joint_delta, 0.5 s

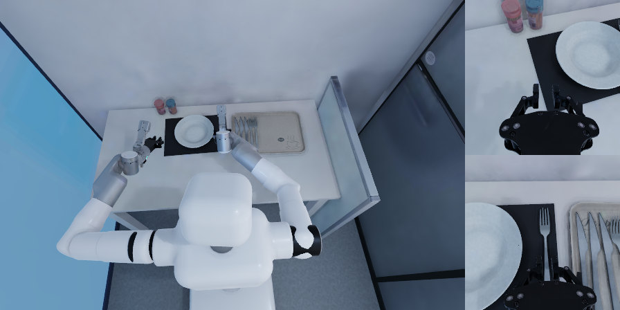R joints 51 4 -57 -69 80 35 -60, 614 11 68, 71 5 -71, 7 -100 0, 15. L joints -19 67 27 -107 -73 33 15, 533 323 130, 80 -17 -58, -20 -98 0, 20. Camera -121 -30 1165, 47 -1 -88, -3 -100 -1

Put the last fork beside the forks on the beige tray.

R484494472552467457556506 L500500500500500500500501
